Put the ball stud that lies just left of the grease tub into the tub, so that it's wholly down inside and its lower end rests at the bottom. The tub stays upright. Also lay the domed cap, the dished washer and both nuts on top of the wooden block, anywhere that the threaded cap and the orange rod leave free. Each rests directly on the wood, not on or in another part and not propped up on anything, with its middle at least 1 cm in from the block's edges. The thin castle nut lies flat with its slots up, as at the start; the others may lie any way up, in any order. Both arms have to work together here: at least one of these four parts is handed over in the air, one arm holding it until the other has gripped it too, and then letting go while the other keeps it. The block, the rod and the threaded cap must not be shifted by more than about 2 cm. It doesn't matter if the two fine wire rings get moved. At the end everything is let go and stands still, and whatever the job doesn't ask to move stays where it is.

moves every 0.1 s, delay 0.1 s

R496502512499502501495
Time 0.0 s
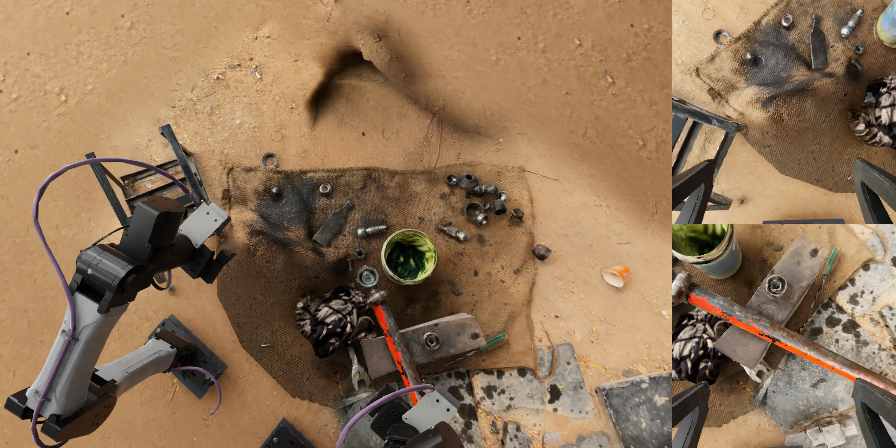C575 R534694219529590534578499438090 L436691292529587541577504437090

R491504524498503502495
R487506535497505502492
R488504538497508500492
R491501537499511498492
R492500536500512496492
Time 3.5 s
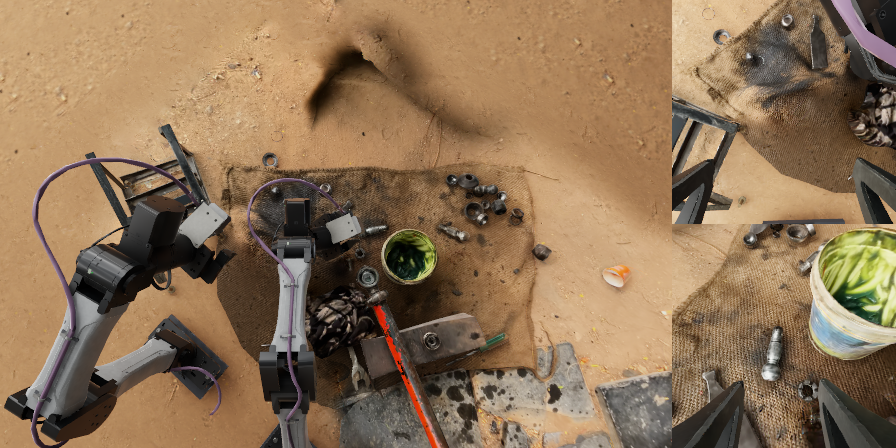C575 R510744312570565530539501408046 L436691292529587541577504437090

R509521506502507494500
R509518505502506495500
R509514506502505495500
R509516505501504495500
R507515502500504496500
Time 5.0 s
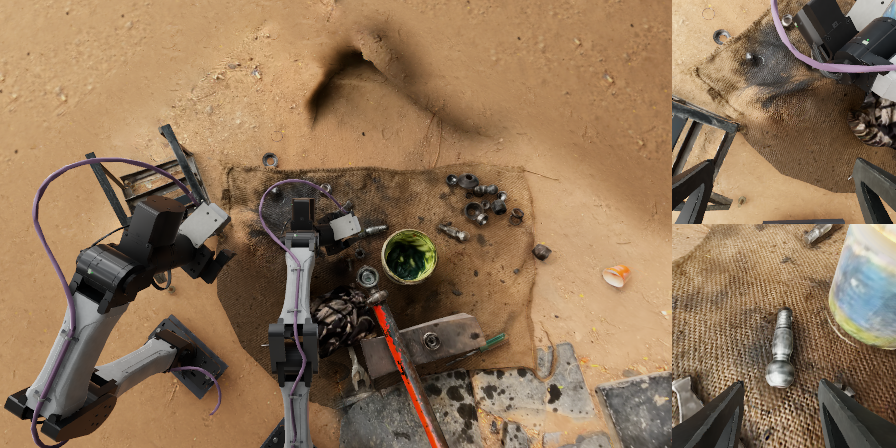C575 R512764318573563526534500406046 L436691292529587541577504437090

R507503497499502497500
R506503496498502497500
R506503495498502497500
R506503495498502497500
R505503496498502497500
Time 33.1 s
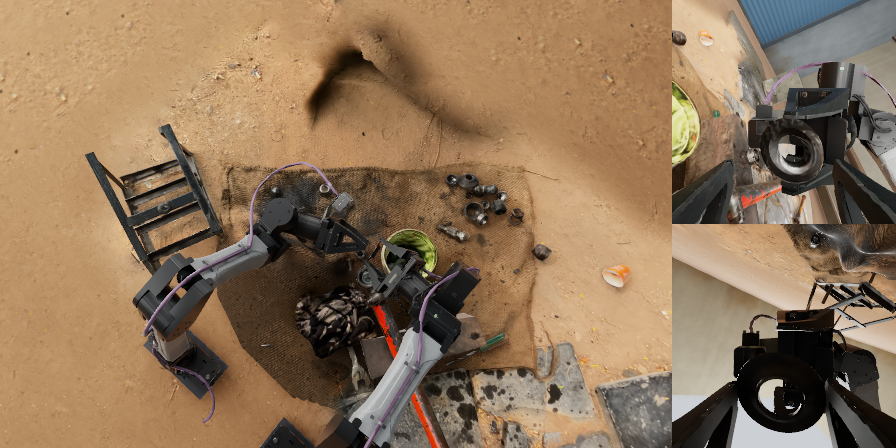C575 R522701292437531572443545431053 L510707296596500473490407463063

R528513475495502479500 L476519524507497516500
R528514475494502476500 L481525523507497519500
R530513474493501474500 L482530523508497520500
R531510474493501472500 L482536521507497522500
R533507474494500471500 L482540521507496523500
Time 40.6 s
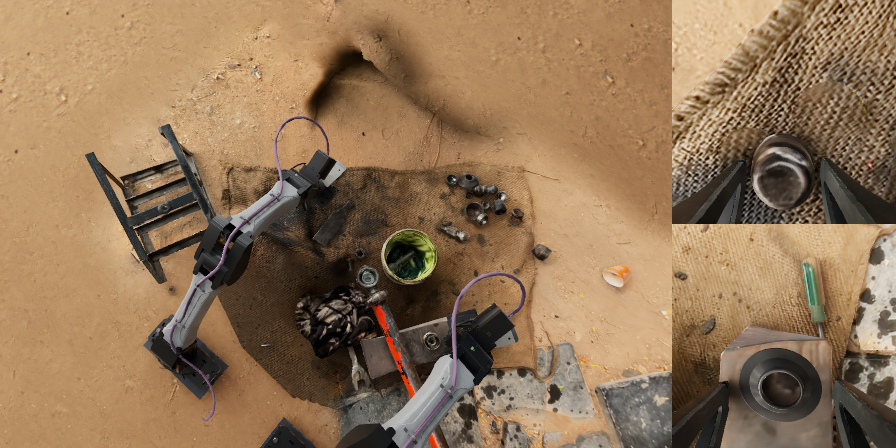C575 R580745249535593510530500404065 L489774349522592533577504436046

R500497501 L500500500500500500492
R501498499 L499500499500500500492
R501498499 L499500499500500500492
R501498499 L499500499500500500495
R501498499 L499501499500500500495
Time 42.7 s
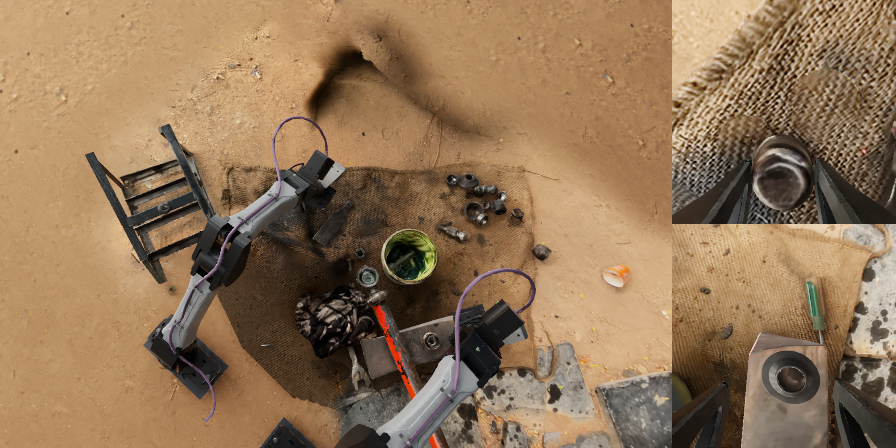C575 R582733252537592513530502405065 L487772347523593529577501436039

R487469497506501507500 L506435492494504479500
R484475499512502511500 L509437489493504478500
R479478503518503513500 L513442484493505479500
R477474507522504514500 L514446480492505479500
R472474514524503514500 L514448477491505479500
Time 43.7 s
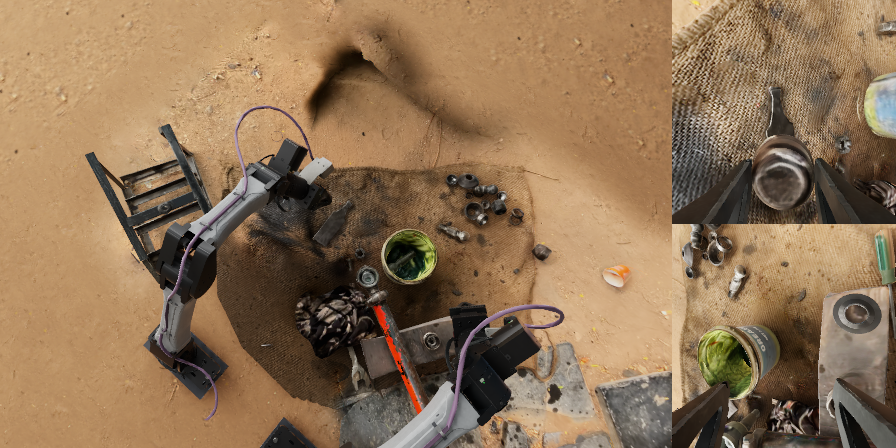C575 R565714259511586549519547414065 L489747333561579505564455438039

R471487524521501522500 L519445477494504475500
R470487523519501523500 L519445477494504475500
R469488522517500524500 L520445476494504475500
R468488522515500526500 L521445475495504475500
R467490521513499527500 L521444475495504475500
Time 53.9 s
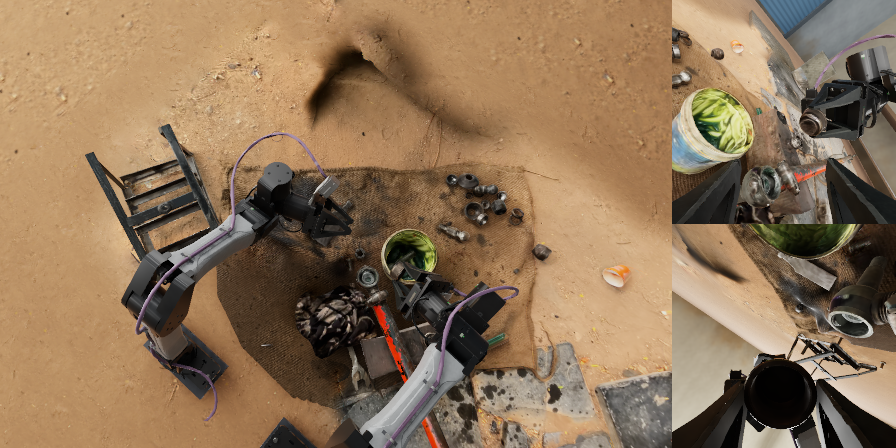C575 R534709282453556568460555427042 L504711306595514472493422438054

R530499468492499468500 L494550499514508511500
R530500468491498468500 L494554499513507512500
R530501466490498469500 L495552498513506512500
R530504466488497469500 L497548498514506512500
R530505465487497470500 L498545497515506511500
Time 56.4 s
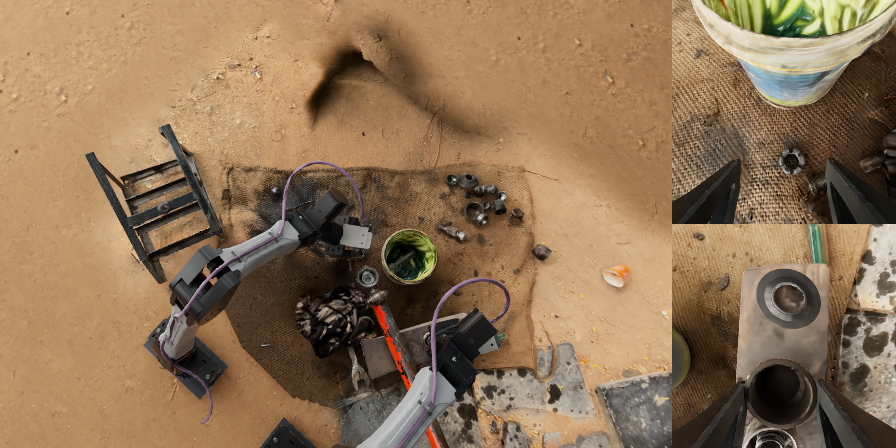C575 R566737246528595512531503405042 L513755306570571492484505401054

R506492498500502492500 L498529489497501505500
R507492498500502492500 L498528490497501505500
R507490497500502492500 L496525491497500505500
R507487498500502492500 L494523492496500505500
R507486498500502492500 L493521492496500505500
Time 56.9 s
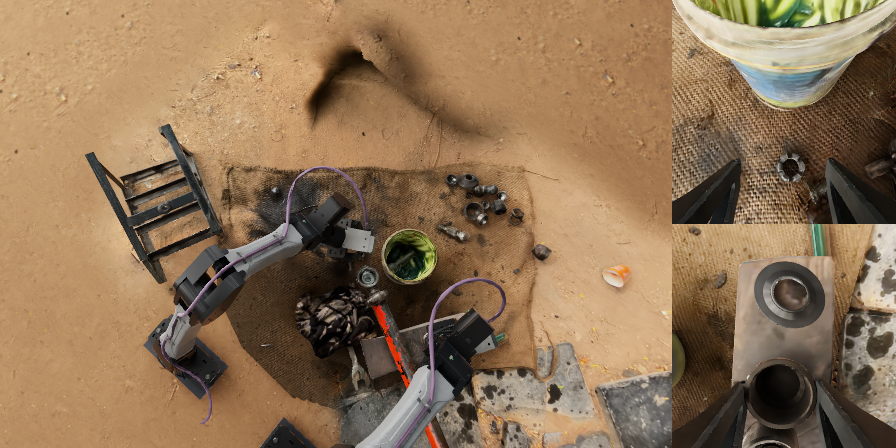C575 R565740246528595512531503405042 L514758305570571493483507402054

R507486497500502493500 L493521493496500505500
R507486497500502493500 L493521492496500505500
R506486496499502493500 L494519493496500505500
R506487497499502494500 L496512494497500504500
R504491498500502495500 L498505497
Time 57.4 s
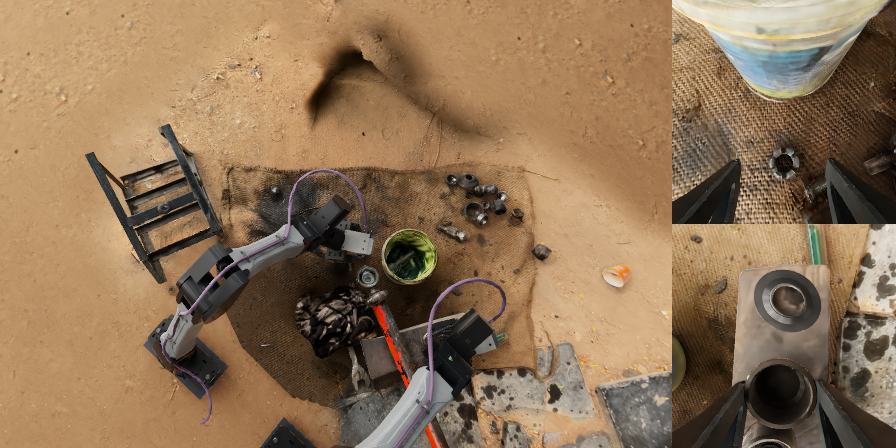C575 R566738246531594512531502405042 L513762304568573491483504402054

R503496499 L499500498
hold
hold
L500498500
L500498501
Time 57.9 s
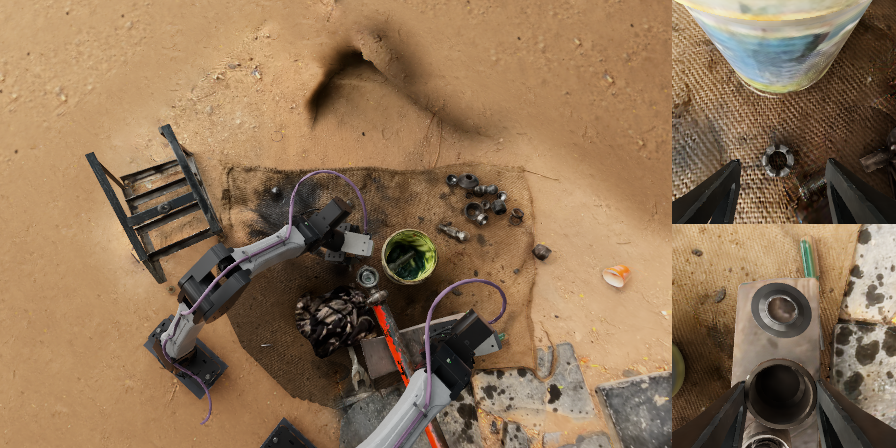C575 R567736246535593511530500405042 L513763303566574490483503402054

L501498501
L501497501
L501497501
L501497501
L501497501
L501497501
R499505500 L503508502502499499500
R499508500 L504517503504499498500
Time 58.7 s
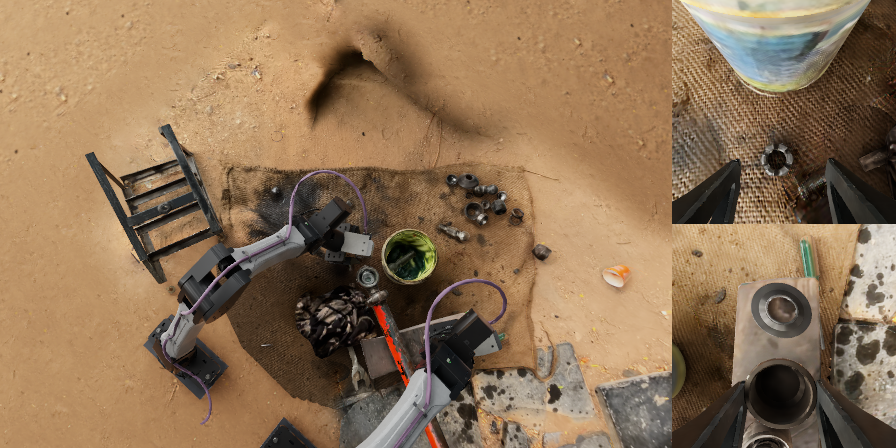C575 R567736246535593511530500404042 L512763303566574490483502401054

R499508500 L504521503504499498500
R500507501 L502528501503499499500
R501506502 L501528501
R501506502 L502524501503499500500
R501505502 L502519501503499499500
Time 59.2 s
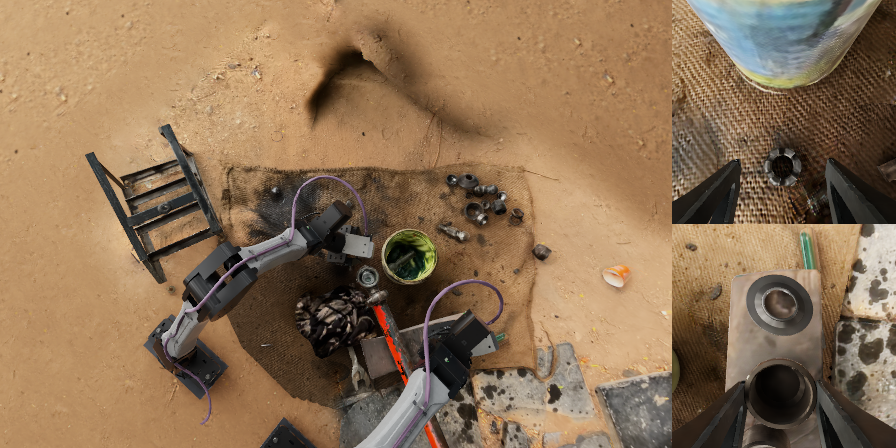C575 R567739245535593511530500404042 L514770304567574494484506401054

R501505502 L501517500
R501506502 L501517500
R500507502 L500518500
R500507501 L499516499
R500507501 L499513499
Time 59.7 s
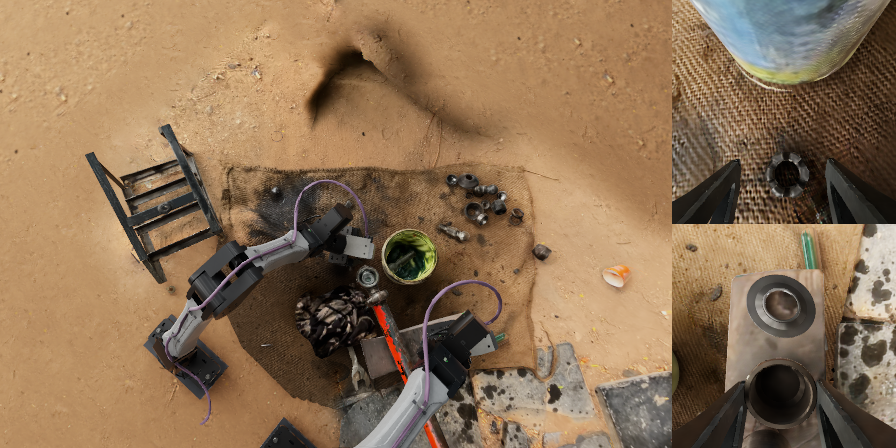C575 R567740246536593512530501404042 L515773305568573496485509402054

R500508501 L499510498
R500507501 L498509498
R500506501 L498509498
R500505501499499501514 L498509498500500501495
R500504501499499501511 L498509498500500501495
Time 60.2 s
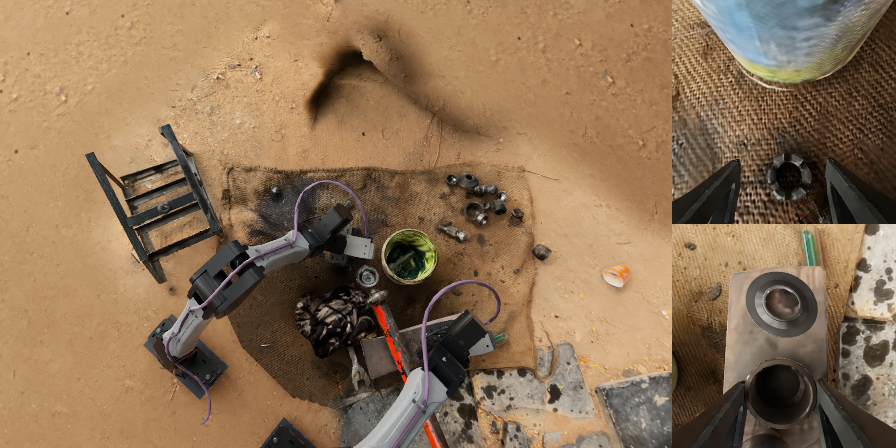C575 R567741246536593512530501404044 L515774305568573496485509402054

R500505501499499501506 L498506498500500501492
R500504501 L499503499500500500492
R500504501 L500500500500500500492
R500504500 L501499501500500500492
R501504500 L500499500500500500492
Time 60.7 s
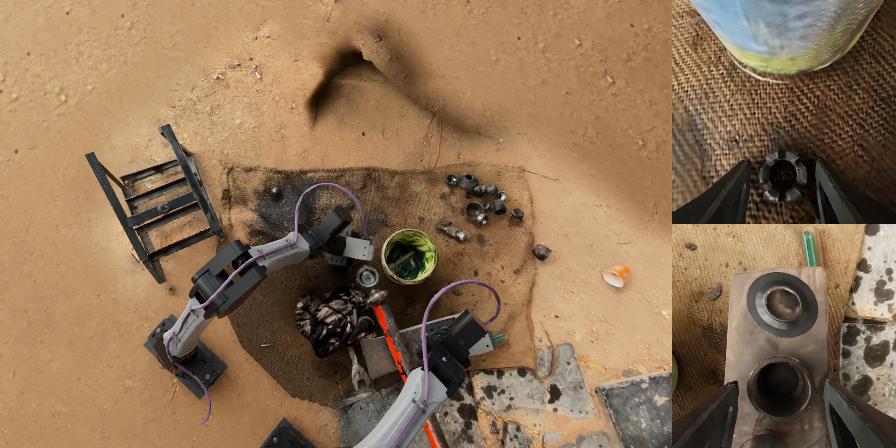C575 R567741246536593512530501405053 L514776304568573496485509402038

R500504500 L500499500500500500492
R500502501 L500499500500500500492
R501500501 L500499500500500500492
L500499500500500500495
L500499500500500500495
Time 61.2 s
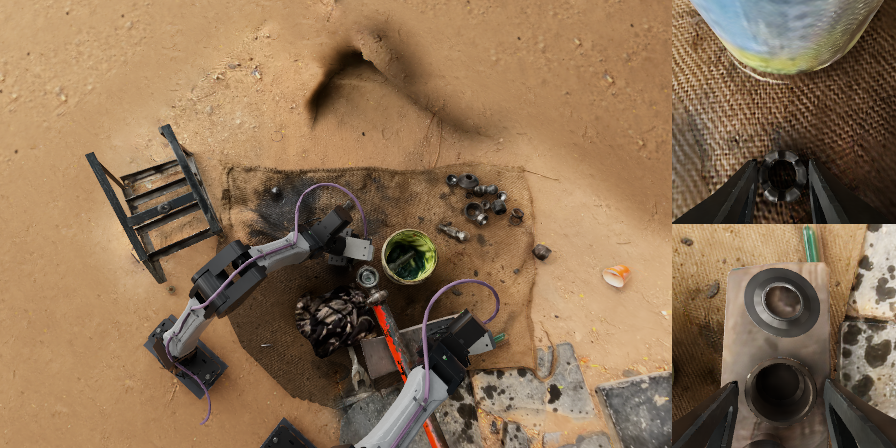C575 R567743246535593511530500405053 L514776304568573496485509402033

L500499500500500500506
hold
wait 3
R499490499 L498490502
R499480499 L495480503
R499467499 L491462505
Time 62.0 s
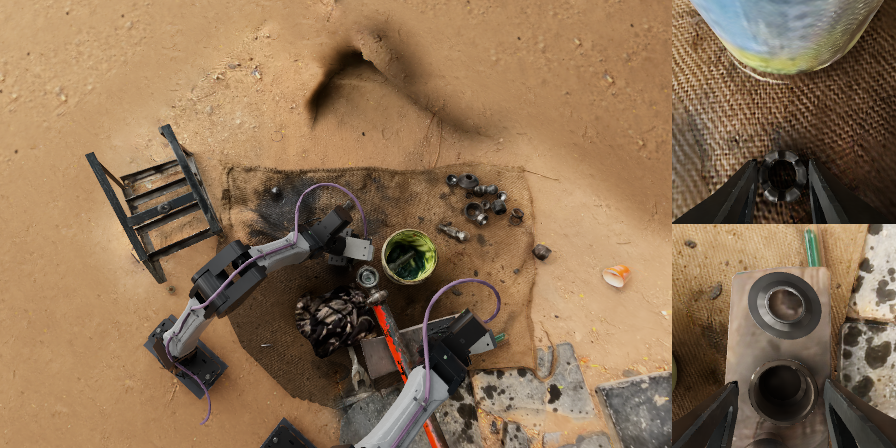C575 R568740247535593512530500405053 L514776304568574496485509402033

R498460497 L487444506
R498457492 L486428510503501496500
R498458486 L486420513504501493500
R501466476498501503500 L487426511504501492500
R504473468498501503500 L488435505503502493500
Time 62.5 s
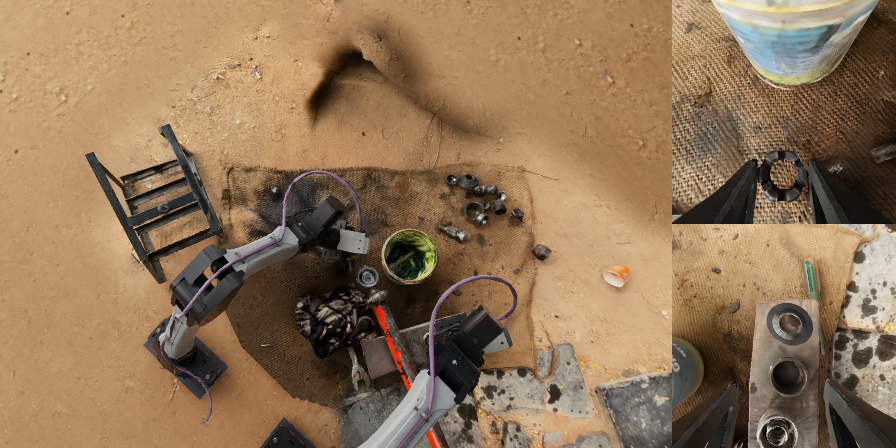C575 R569725248537592514531502405053 L510759306568573498486510401033

R504483468497501503500 L492453501502503495500
R506484465 L492454497501502496500
R509482465 L491449496501501496500
R513479461 L490441493501498496500
R516475457 L489434490501496496500
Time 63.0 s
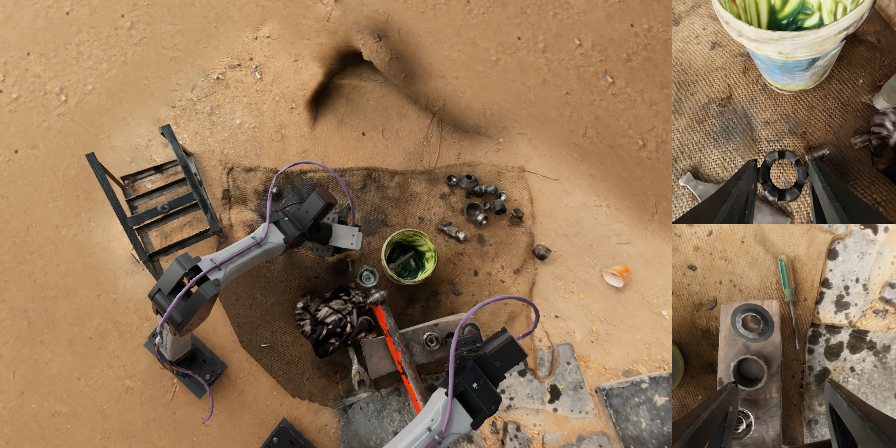C575 R574722236532594510530500405053 L505746306568573498487510401033

R515474459502499497500 L489438484500494498500
R513474463502498497500 L487446479498493502500
R506478476502497497500 L487456472496492505500
R501482487502497497500 L487462466495492507500
R496485496502498498500 L488465464496491507500
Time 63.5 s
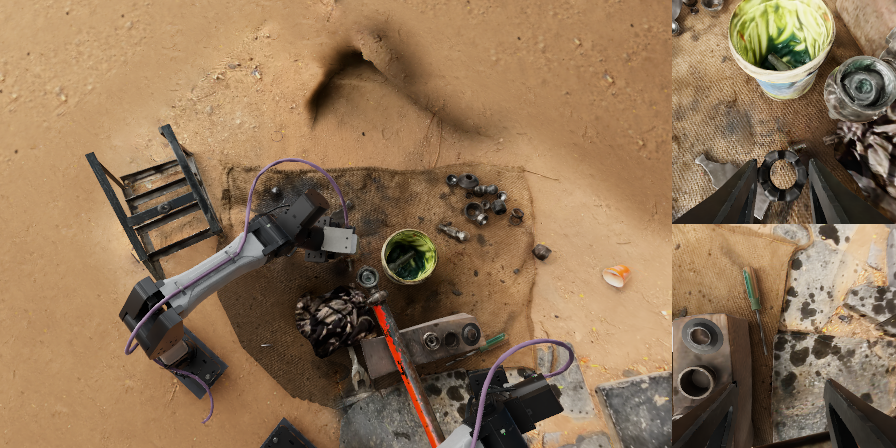C575 R581718222533594509528499404053 L501728298567574501493508401033

R495485498502499498500 L489466464496490507500
R496485497502500498500 L492469463497490507500
R496486497502500497500 L494472463498489506500
R497487498502500497500 L499475463499489505500
R498491498 L502476464501488504500
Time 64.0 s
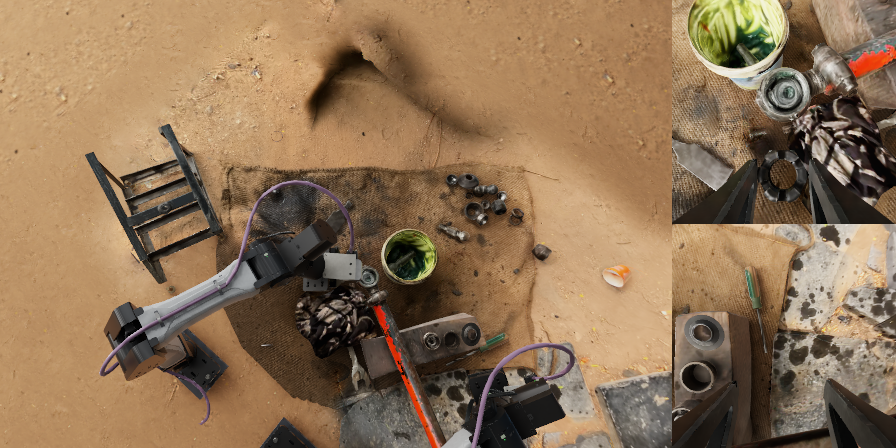C575 R580716222533594511530501405053 L500721281558581502500502400033

L506478466502488502500
R500505500 L509479467502487500500
R500506500 L512480470503487498500
R500506500 L515480471503487496500
R500506500 L518481473503487494500
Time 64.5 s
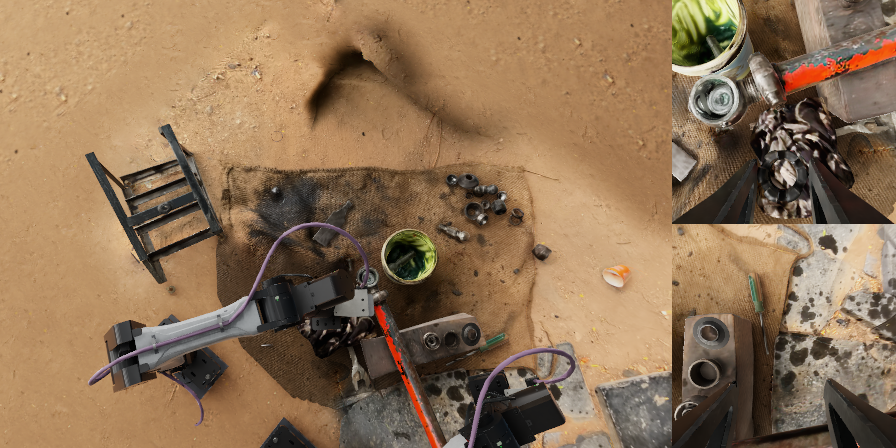C575 R580713222535593512530501405053 L503720262552585506508502400033

R501505500 L522480474504487492500
R501503500 L526481475504486490500
R501502501 L529483475503486489500
R501502501 L531486476502486488500
R501502501 L532490476501486487500
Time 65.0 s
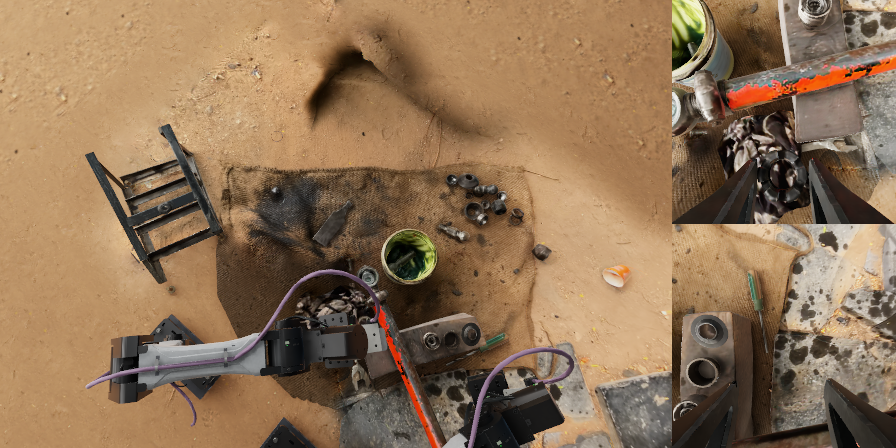C575 R579714221535593512530501405053 L510719246554583513518504402033

R502502500 L533491476501488487500
R502502500 L533490475500489486500
R501502500 L531497478500491488500
R501502501 L529502482500492490500
R501502501 L523499491501494492500
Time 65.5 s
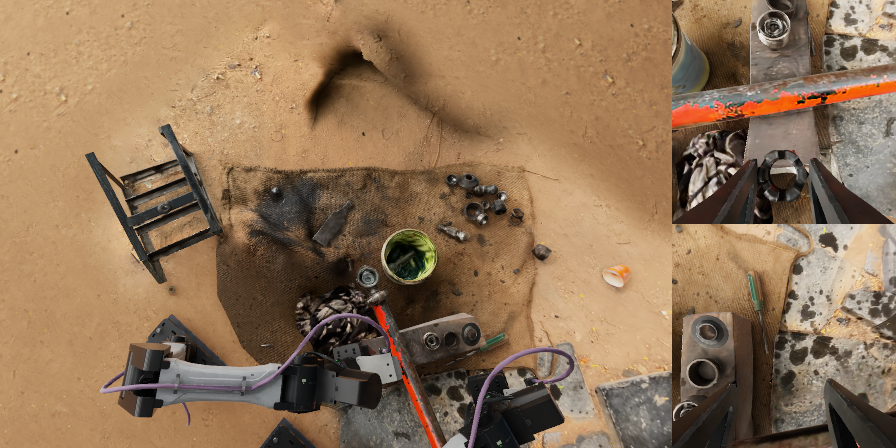C575 R580714221535593512530501405053 L518723232558580517526502403033

R501502500 L518502498501495495500
L514502502501496497500
L513501502501496497500
L511503502501497498500
L510502502502498498500
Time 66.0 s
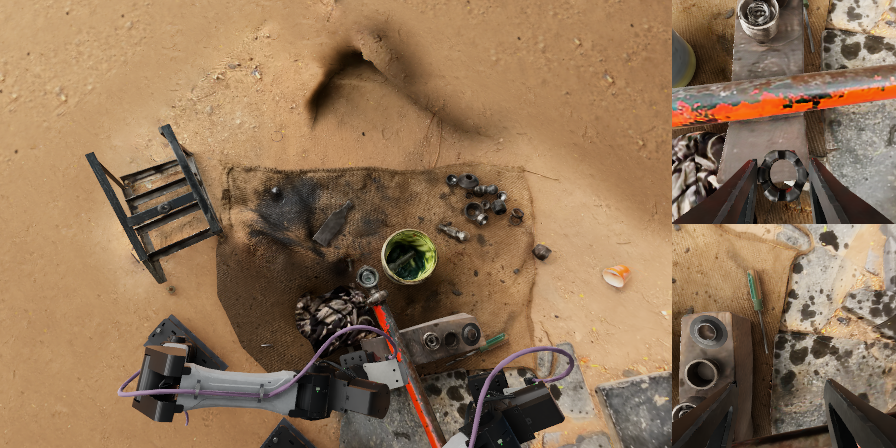C575 R580715222534593512530501405053 L521730229556581519529502404033

L510500503502498498500
L509499503502498498500
L509495503501498497500
L509494503501499497500
L509495503502499497500
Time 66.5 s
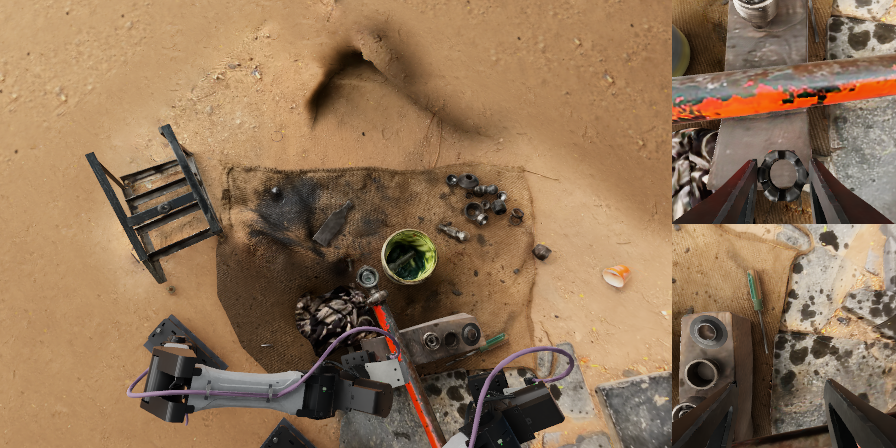C575 R580715222534593512530501405053 L521734229553583519529504404033

L509498503502499498500
L508498503502499498500
L508495503501499497500
L508491503501499496500
L508490503501499496500
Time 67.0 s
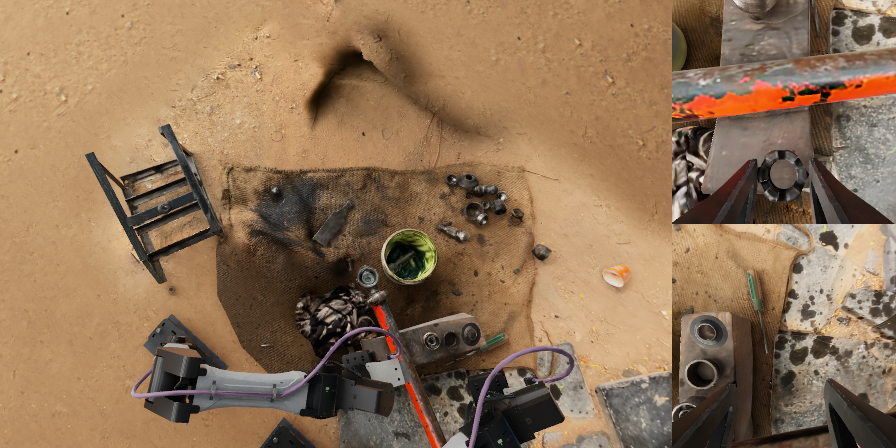C575 R580715222534593512530501405053 L522736229551584519529504404033

L508490503501499496500
L508490503501499496500
L508491503501499496500
L506493503501499497500
L503496502
L501498501
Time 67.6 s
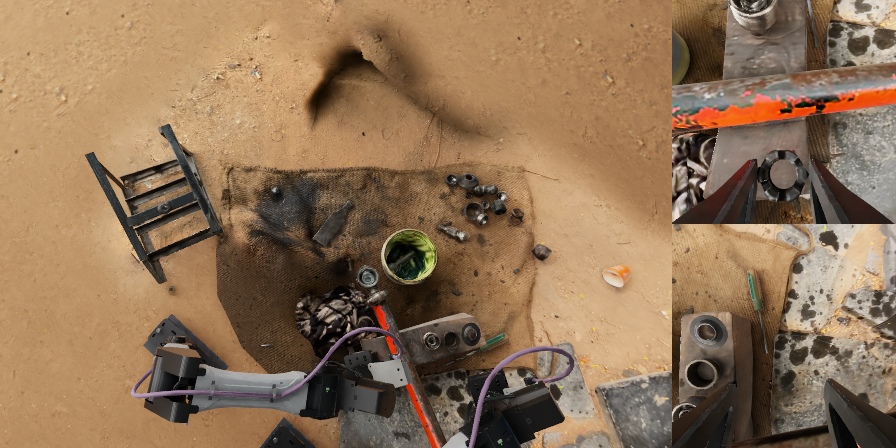C575 R580715222534593512530501405053 L523734230554582520530504405033

hold
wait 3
L500506500
L500509500
L500511500
L498515501
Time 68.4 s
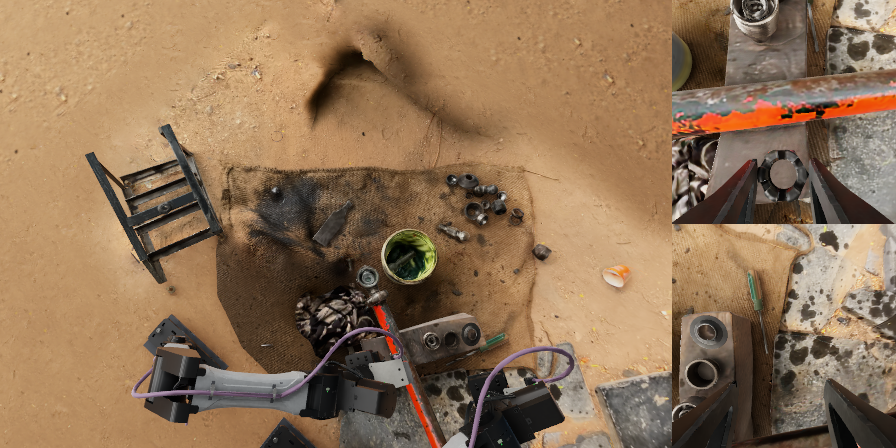C575 R580715222534593512530501405053 L525733230556581521530504405033

L496518501
L495520501
L495520500
L495520500
L495517500
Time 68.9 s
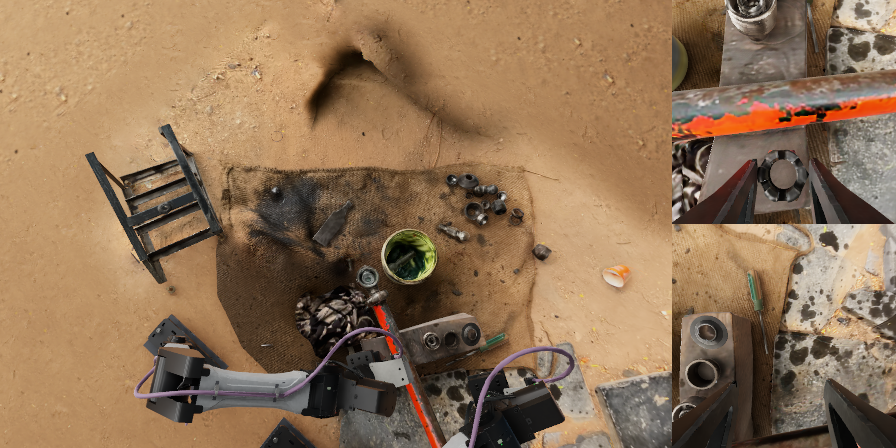C575 R580714222535593512530501405053 L525736230556580520530503405033

L495514500
L495512500500500502514
L494511500500500502511
L494511500501500503506
L493512500501500503500
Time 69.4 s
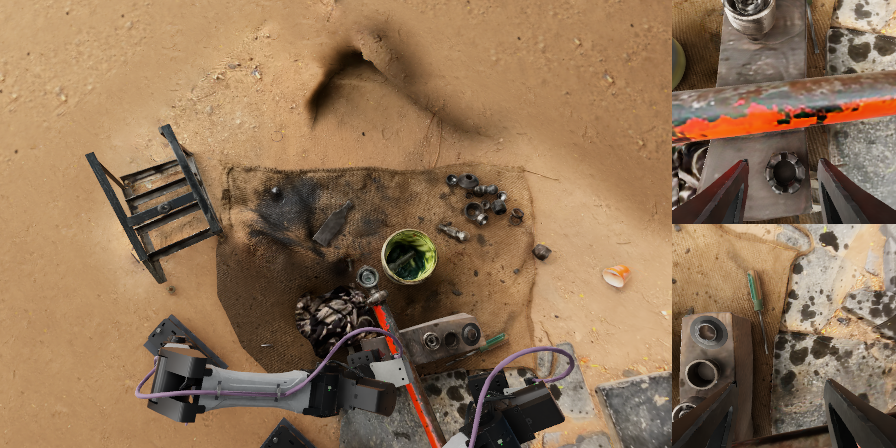C575 R580714222535593512530501405053 L525737230557580520530503405044

L494510501500500503500
L495508501
L498504500
L499502498
L499502499
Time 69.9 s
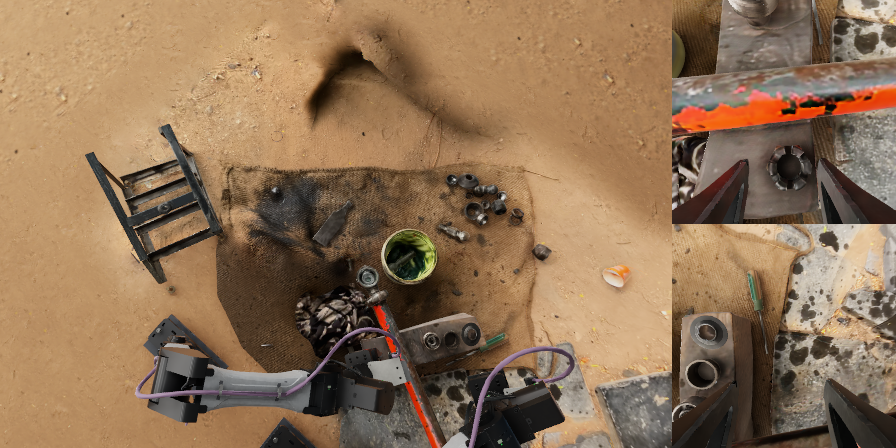C575 R580714222535593512530501405053 L524739230555581521530504405044

L499502499
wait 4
L499489500
L499478500
L496465505
L496451509
L490449520499498498500
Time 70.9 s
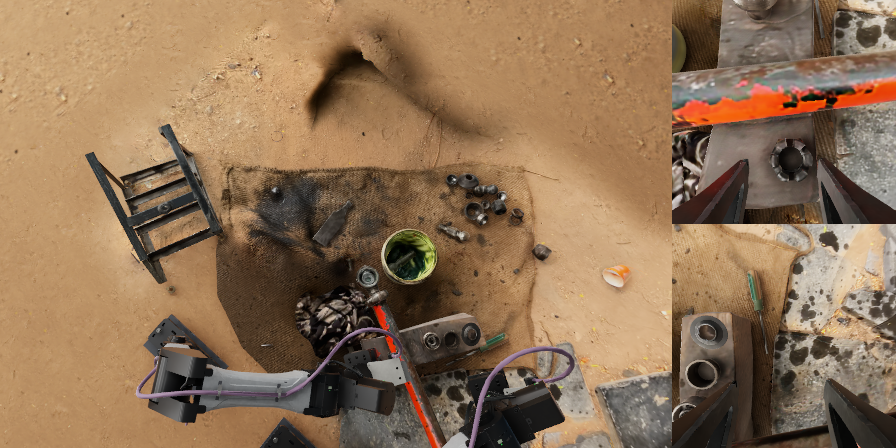C575 R580714222535593512530501405053 L523737230552583521530505405044

L484449529499496498500
L480455535499495499500
L477464536499495499500
L476473535499496500500
L475479535499497500500
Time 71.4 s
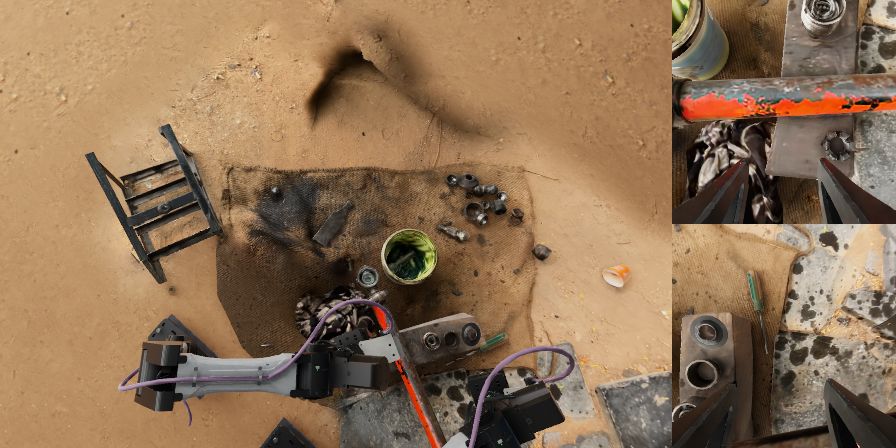C575 R580714222535593512530501405053 L517727242549584523538504407044

L472486535499497501500
L472491535499497501500
L473492534499497501500
L474491534499497500500
L475491534499497499500
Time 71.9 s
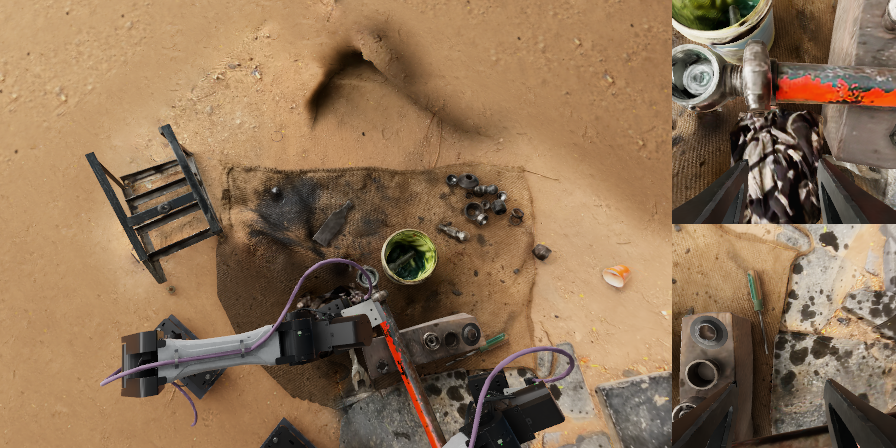C575 R580714222535593512530501405053 L506727259543587526546504411044

L475492534499498499500
L476493533499498499500
L477493533499498499500
L477494532499498499500
L478495532500498499500
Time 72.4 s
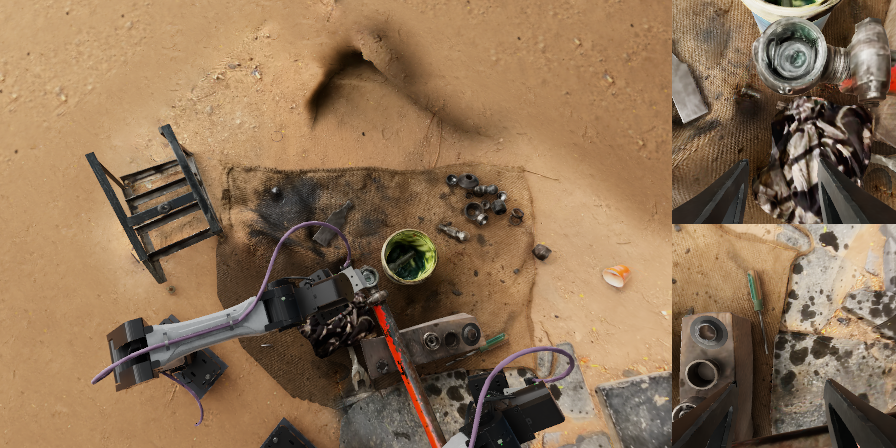C575 R580714222535593512530501405053 L496730274537589527554503416044

L477496531500498499500
L478496531500498499500
L479497532500498498500
L480497533501498498500
L480500532500498498500
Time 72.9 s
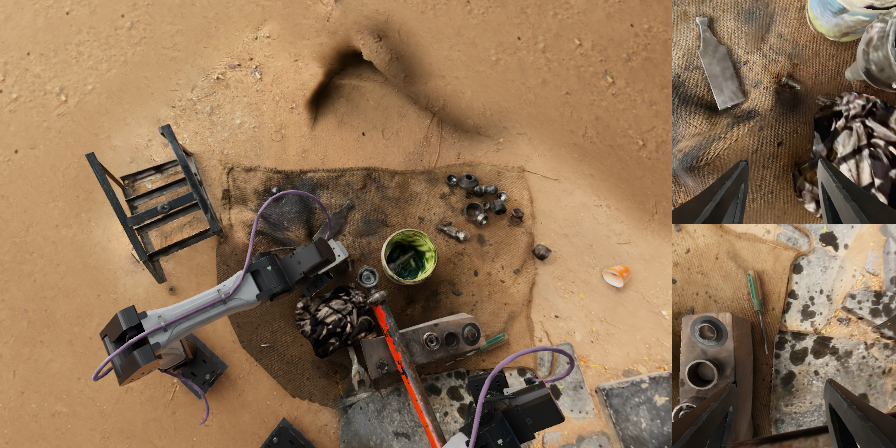C575 R580714222535593512530501405053 L487733287532591527560503420044

L481501532500499499500
L481504533500499499500
L481507533500499500500
L481509534500498500500
L482509534500498501500
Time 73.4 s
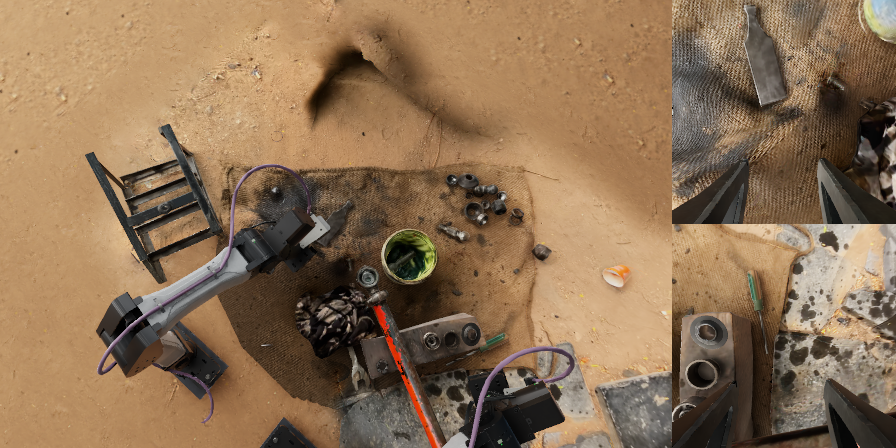C575 R580714222535593512530501405053 L477736301529591528566503425044

L483508534500498500500
L484505535500498500500
L485501538501498499500
L486499540502498498500
L485501539502498499500
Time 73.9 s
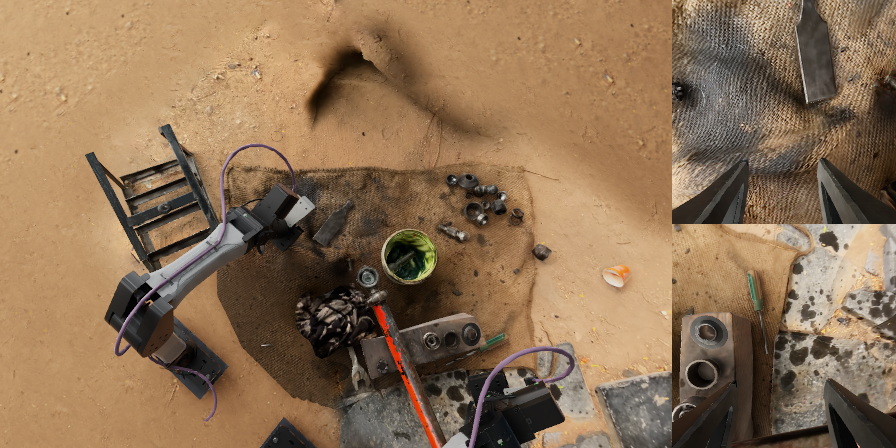C575 R580714222535593512530501405053 L467743314522594527571503430044

L484504538501498499500
L485506538501498500500
L485507538501498500500
L485508538501498500500
L484509536501498500500
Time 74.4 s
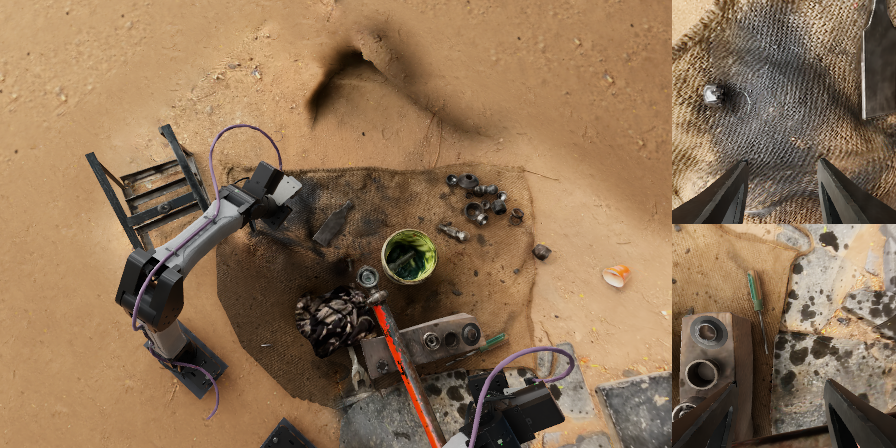C575 R580714222535593512530501405053 L458750327518595527576504435044

L491504526
L493504523502500499500
L495503522502500499500
L495503524503499498500
L495501520
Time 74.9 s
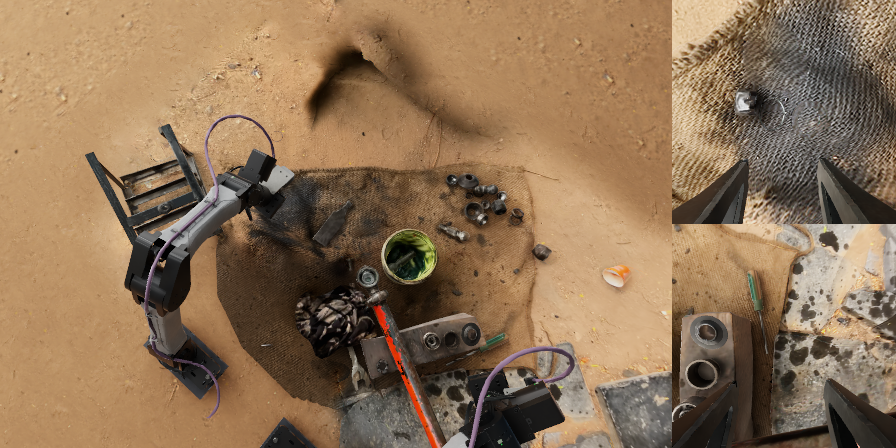C575 R580714222535593512530501405053 L453756336515596526579505438044

L496500517
L499498516503502498500
L501499516503502498500
L500499515502502498500
L500499514502502498500
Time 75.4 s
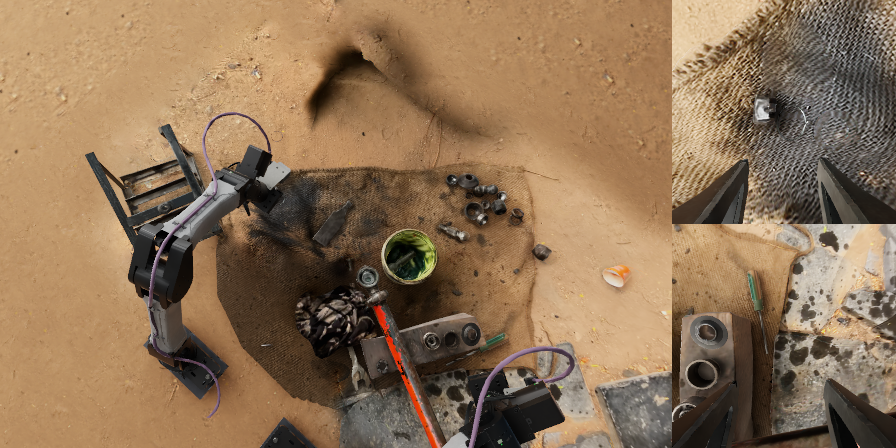C575 R580714222535593512530501405053 L450759340514596526579505439044

L500498514502502498500
L500498513502502498500
L500497512503501498500
L501495511503501497500
L502493509503501497500
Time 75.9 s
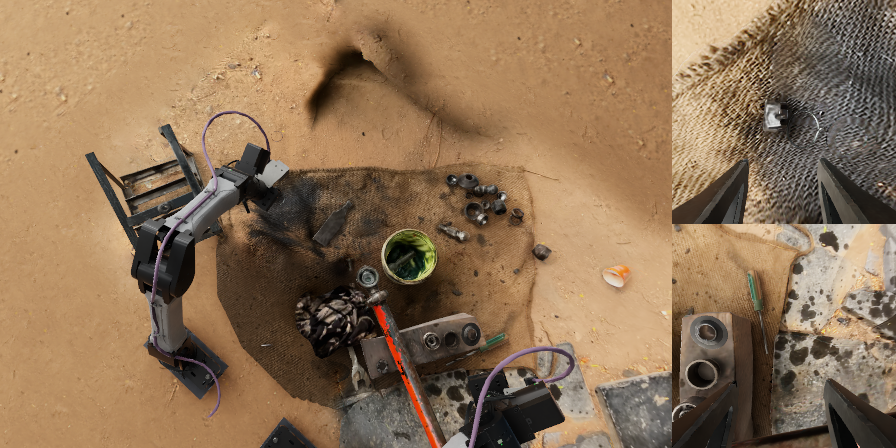C575 R580714222535593512530501405053 L449762342514596526579505439044

L503493507502502498500
L503494506
L503494505
L503494505
L502494505
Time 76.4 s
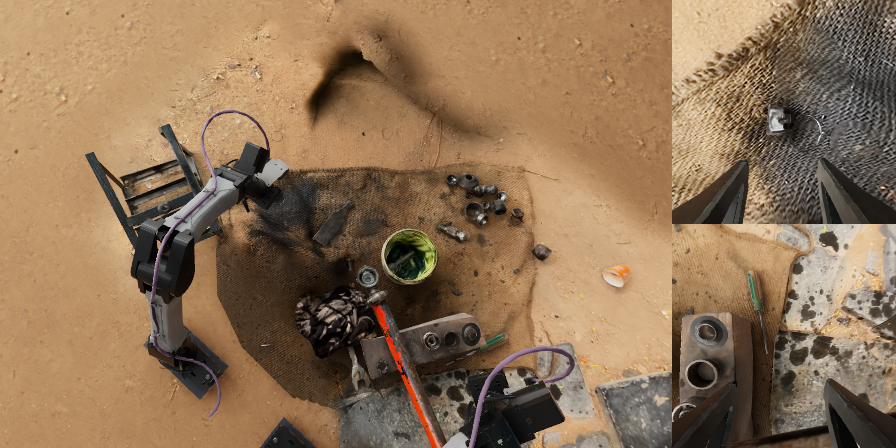C575 R580714222535593512530501405053 L449761343515595527579505439044

L501496504
L500498501
hold
L499501498
L499501498
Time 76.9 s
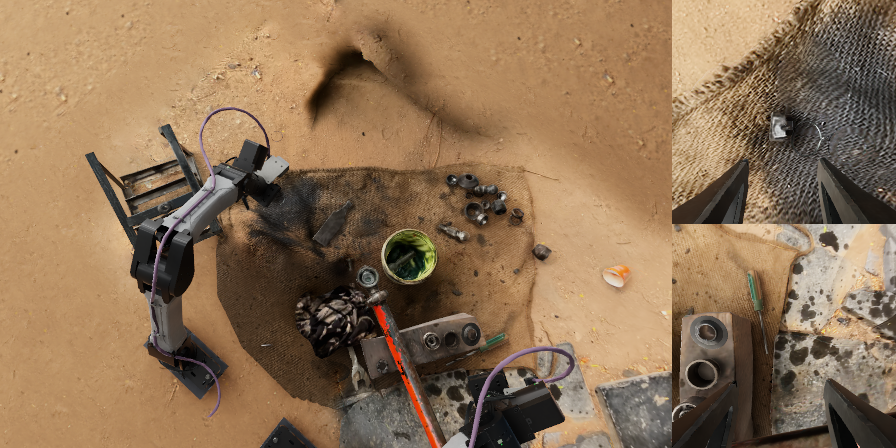C575 R580714222535593512530501405053 L449760344516595528578505438044

hold
hold
hold
L502510503500501500495
L503518505500502500495
L504521507500503500500
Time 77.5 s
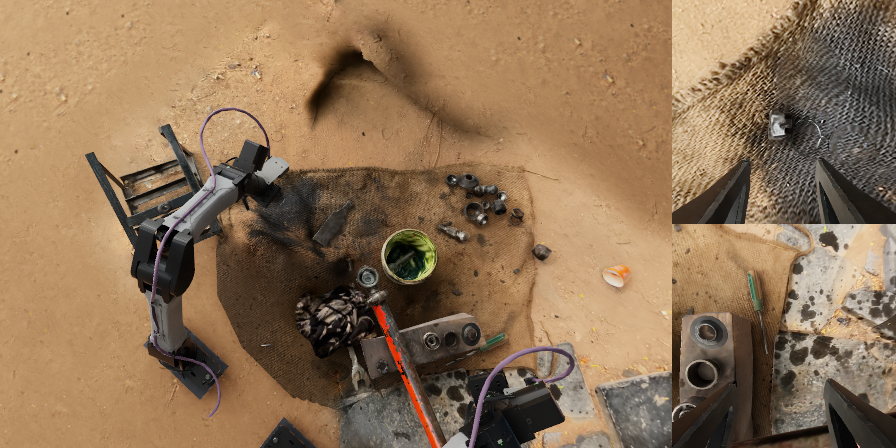C575 R580714222535593512530501405053 L449761344516595527578504438041

L504518509501503499500
L505510511503503499500
L506505512504502498500
L506504512504502498500
L505503510504502498500
